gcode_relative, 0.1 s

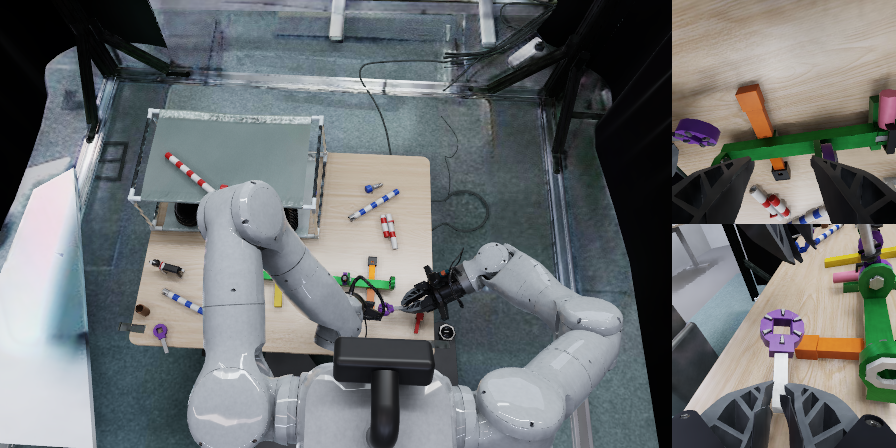R 277 -111 53, -33 82 -47, 94 24 -25, 10. L 275 20 107, 41 -15 -90, 27 96 -4, 39. Camera -23 53 1304, 38 2 -92, 5 -100 0

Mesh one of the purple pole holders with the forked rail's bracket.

T1 G91 G1 X0.0 Y0.0 Z0.0 A0.0 B0.0 C0.0 S0.0
T2 G91 G1 X-3.2 Y-7.1 Z0.7 A-0.4 B0.9 C-3.7 S45.1
